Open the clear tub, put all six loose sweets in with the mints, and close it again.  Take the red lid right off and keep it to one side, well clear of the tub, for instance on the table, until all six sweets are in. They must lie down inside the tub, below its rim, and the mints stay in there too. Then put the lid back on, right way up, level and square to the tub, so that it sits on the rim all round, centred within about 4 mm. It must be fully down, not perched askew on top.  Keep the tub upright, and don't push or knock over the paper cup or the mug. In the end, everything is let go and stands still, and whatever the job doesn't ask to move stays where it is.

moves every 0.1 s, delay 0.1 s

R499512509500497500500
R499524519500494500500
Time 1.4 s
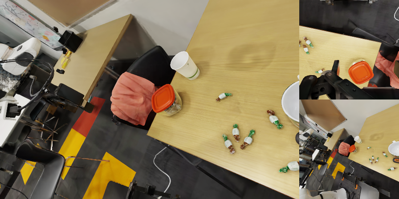C536 R390559327497600497408498540087e350474218

R498533526501491500500
R497540531500489500460
R496543533500488500460
R496541533500488500460
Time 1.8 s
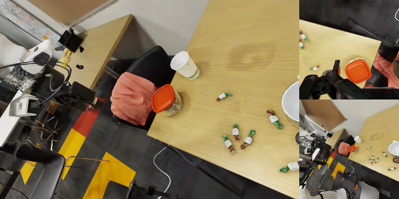C536 R390568333497600498406498534080e353472224

R497541533500488500460
R497540533501488499460
R498538533501488499462
R498538534501488499471
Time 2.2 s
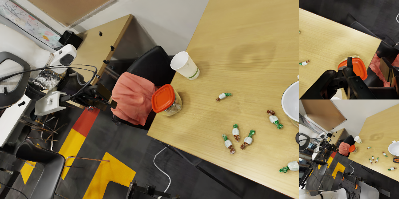C536 R389580342498600498403498524044e357470236

R498537535500487499480
R499536536500487499489
R500537538500487499500
R500538539500488499500
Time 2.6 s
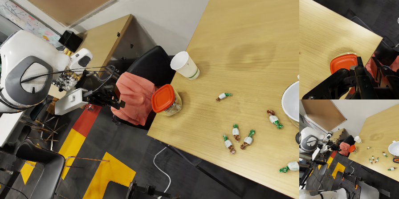C536 R388591350498600499401499514019e361470248

R501538538500488499500
R500538538500488499500
R501539539501487499500
R500538539501487499500
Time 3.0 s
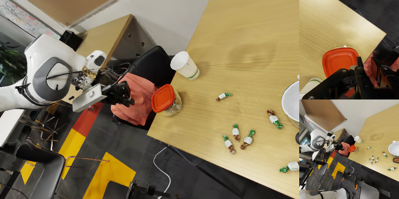C536 R387602359498600499400498504019e364472262

R501537537501488499500
R501533534500489499500
R501528530500490499500
R501523527501491499500
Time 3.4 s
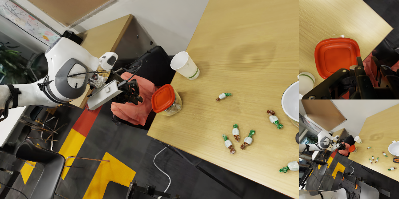C536 R387613367498600499400498494019e367477275

R501518523501492498500
R501513519501494498500
R501510514501495499500
R501509510501497499500
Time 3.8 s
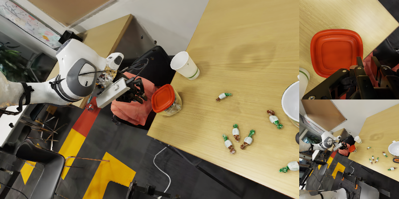C536 R387619372499600499401499489019e369480281

R501509507501497499500
R501509506
R502509506
R502509505
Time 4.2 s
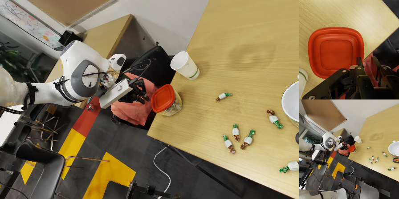C536 R387622373499600499401499488019e369481284

R502506505
R502503505
R502501505
R502499506
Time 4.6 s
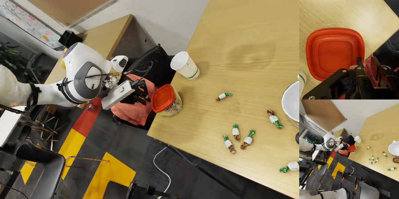C536 R387624373499600499401499488019e370482285

R502499505
R501500503
hold
hold
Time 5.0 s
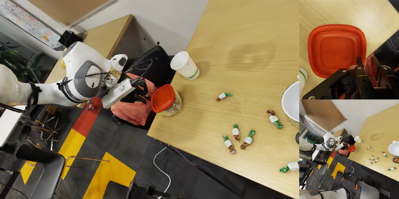C536 R387624374500600500401500486019e370483285

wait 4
R500503500
R500507500
R499510500
R499511500
R499511500
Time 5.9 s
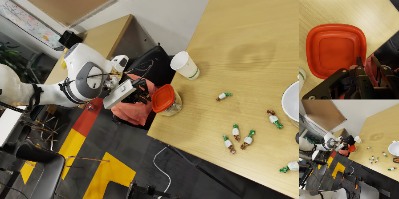C536 R387625374500600500401500485019e370483286

R499511500
R500508500
R500505501
R500502501
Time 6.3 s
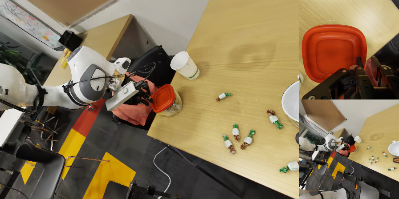C536 R387628374500600500401500485019e370484288

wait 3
R501503500
R501505500
R500508499
R499510498
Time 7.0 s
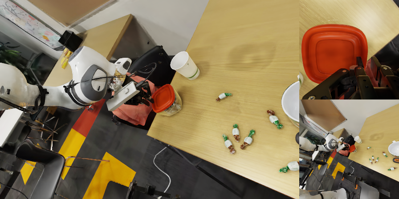C536 R387629374500600500401500485019e370485289

R499509498
R499506499
R499503499
R500502499
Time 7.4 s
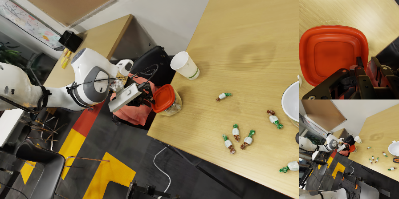C536 R387631374500600500401500485019e371486290

R499502498
R500502498
R500502498
R499502498
R499502498
R499502498
R499502498
R499502498
R499502498
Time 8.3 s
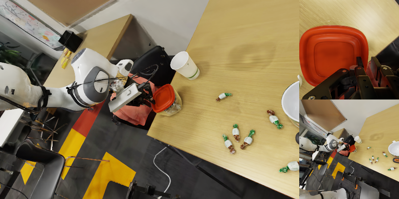C536 R387631374500600500401500486019e371486290

R500502498
R500502498499500500480
R501502498499500500480
R501502498499500500483
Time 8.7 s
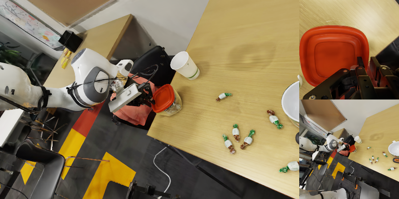C536 R387631374500600500401500486013e371486290

R500501499499500500490
R500501499499500500490
R500501499499500500490
hold
R500499498
R500497497
R500493495
R499490494
R499480494
R499471494
R517460498
R535450504
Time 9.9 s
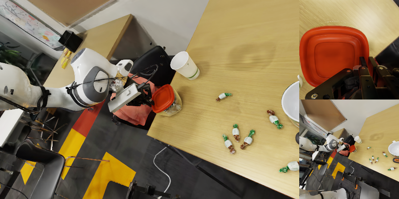C536 R387630373500600499401500486009e371485289

R548451508
R554456511
R553464512501498501490
R536474510501497502490
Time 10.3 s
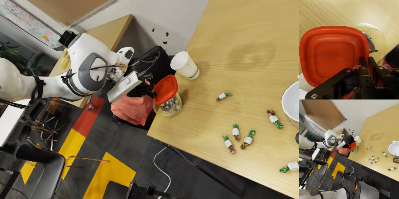C536 R400621374502600499401502488009e372483286

R533478512501497502490
R534480514501497503490
R540480517501497503490
R533483516501497503490
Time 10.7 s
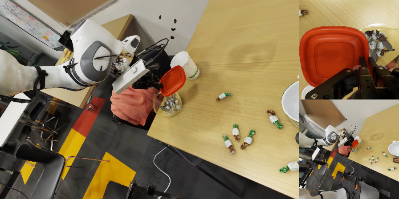C536 R411618375503600499401502488009e375484285

R535485517501498503490
R536486518501498504490
R542486519501498504490
R533487517502497504490
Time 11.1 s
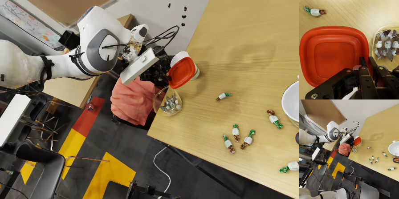C536 R422616377503600498401503488009e379486287

R536490518502497504490
R536494519502497504490
R541496520502498504490
R532495518502498504490
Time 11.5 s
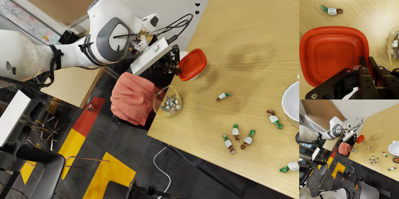C536 R433617379503600498401503488009e383490290

R531503517502498504490
R529511518502497504490
R531517518502497503490
R527526517502497503490
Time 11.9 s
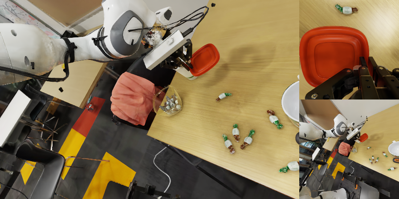C536 R442621381503600498401502488009e388495294

R523532517503498503490
R518536517503498503490
R513524517504498503490
R510522517504498503490
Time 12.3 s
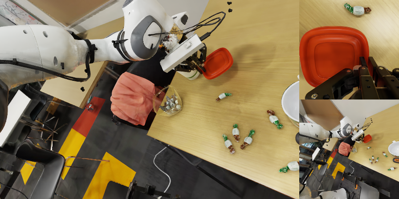C536 R448633381502600496401502488009e392503299

R508518516505498503490
R507516516505498503490
R506515515505498503490
R505511514505498503490
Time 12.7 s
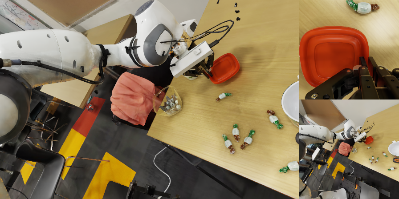C536 R449643382502600495401501487009e394510303

R505506515505498503490
R505502514505498503490
R504499515505499503490
R504497514505499503490
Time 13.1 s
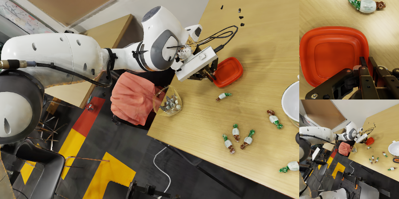C536 R449649382502600495401501487009e396513304

R504497514505499503490
R503499513505499503490
R503501513505499503490
R503500512505499503490
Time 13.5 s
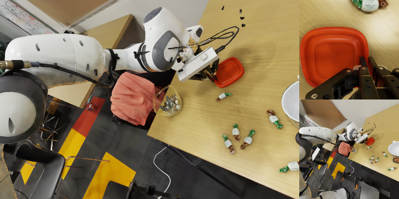C536 R450650382502600496401502487009e396514305

R502499512505499503490
R502499512505499503490
R502499512505499503491
R502499512505499503491
R502499512505499503491
R502499511504499503490
R501500508503499502490
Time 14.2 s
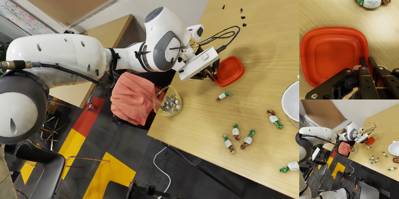C536 R450650384501600498401501487009e396515305

R500500505
R499500502
hold
hold
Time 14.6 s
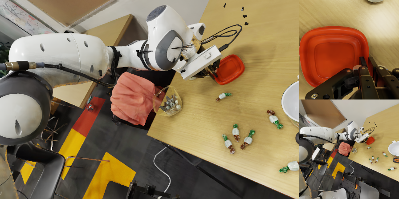C536 R451650385500600500401500486009e398516304

hold
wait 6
R497498499499500500514
R496497498499500500508
R496498498499500500508
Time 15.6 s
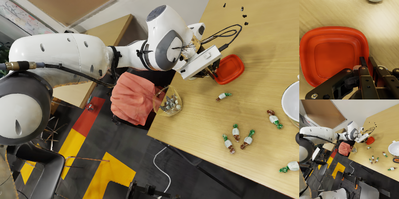C536 R451650386500600501401500486013e398516305

R498497497
R500488494
R500479493
R507474480498497499500
R513468468497493499500
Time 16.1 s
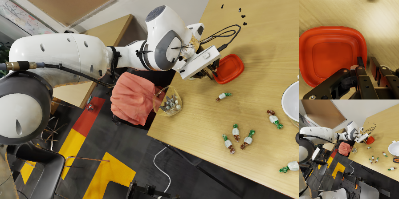C536 R450650386500600501401500485017e398515304

R519464457496490499500
R524466448495489498533
R526469442495488498533
R525473440494488498530
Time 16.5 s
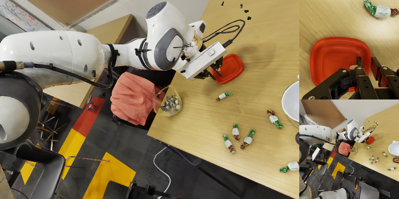C536 R455646379500600500403500477024e399511301

R517477452495491498521
R516478453495491498513
R517479453496490497500
R521479448496488497500
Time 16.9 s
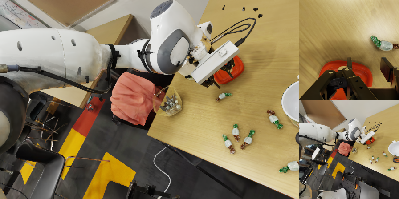C536 R461644367501600497405499468050e401507296

R518480457497491497500
R519480455496491497500
R520480454496490497500
R522480450496488496500
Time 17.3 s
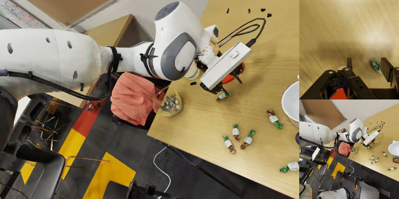C536 R466643357502600494409499460050e402504292

R518481459497491497500
R519481457497491497500
R520480455497490497500
R522480451497488496500
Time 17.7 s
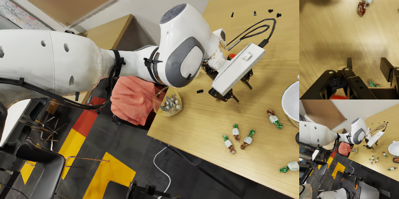C536 R471642347503600492413499451050e404502289

R517481459497491497500
R517481458497491497500
R516481461497491497500
R516481462497491497500
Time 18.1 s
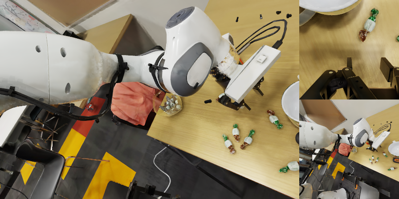C536 R477642337505599490417499444050e406500285

R515481463497492497500
R513481467498493497500
R508482475498495497500
R504487482499497498500
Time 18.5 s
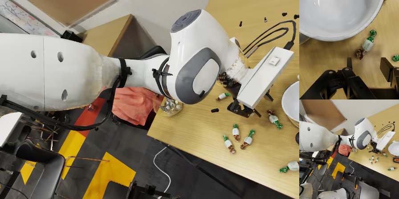C536 R481641329507599489422499438050e407499282

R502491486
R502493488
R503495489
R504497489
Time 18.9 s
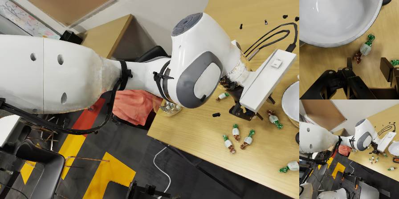C536 R481642328507599489422499437050e407499282

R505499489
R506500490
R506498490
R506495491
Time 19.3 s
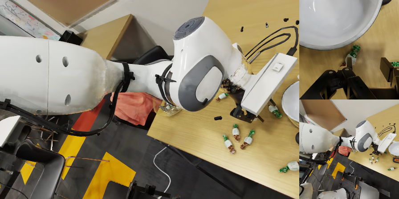C536 R481644327507599489422499437050e407499282

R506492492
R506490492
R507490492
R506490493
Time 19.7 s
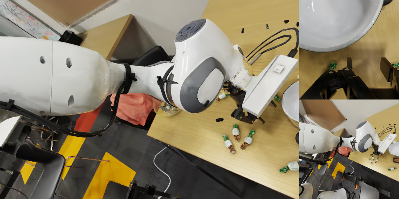C536 R481645326508599489423499437050e408500282

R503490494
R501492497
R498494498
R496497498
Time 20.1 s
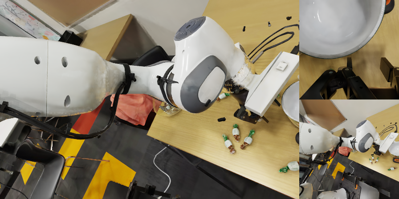C536 R483643325509599489423500436050e408499281

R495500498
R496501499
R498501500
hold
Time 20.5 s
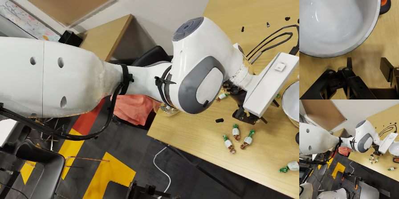C536 R482642325509599489423500436050e407498281

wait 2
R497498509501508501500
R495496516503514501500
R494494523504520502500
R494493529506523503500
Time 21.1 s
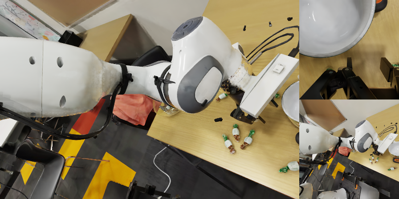C536 R481642326508599489419500442050e407498281

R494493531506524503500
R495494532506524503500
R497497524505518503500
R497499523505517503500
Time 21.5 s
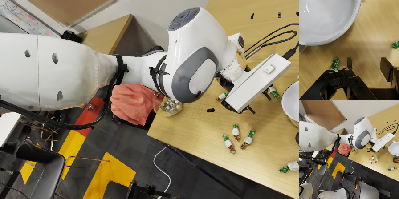C536 R479639333505600492408501460050e406498282

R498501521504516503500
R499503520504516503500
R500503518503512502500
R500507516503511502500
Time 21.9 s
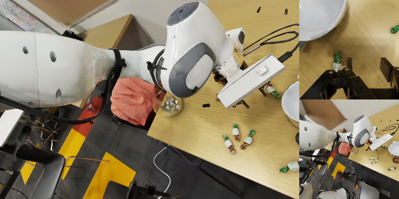C536 R478638337503600495403501474050e405498283

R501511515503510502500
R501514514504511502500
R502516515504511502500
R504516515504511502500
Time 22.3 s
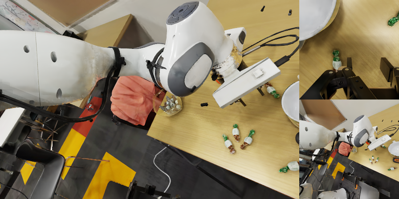C536 R477639338501600497401500483050e405498283

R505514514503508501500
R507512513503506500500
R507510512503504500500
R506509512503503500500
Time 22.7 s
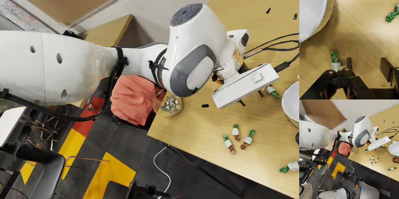C536 R476640339499600497401499489050e406499284

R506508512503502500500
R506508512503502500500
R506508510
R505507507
